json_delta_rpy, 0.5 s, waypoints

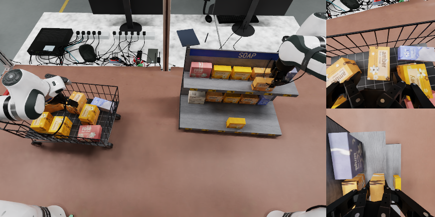R 605 -513 307, 1 0 -100, -100 8 -1, 34. L 526 507 206, 33 -7 -94, -26 -97 -2, 89. Camera -6 10 1011, 54 1 -84, 2 -100 0

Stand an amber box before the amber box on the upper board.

{"right": {"position": {"x": 0.8, "y": 0.8, "z": -0.4}, "rotation": {"roll": 0.5, "pitch": 0.0, "yaw": 0.1}, "grip": 0.69}, "left": {"position": {"x": 11.4, "y": -7.9, "z": -28.0}, "rotation": {"roll": -1.1, "pitch": 0.2, "yaw": -0.4}}}
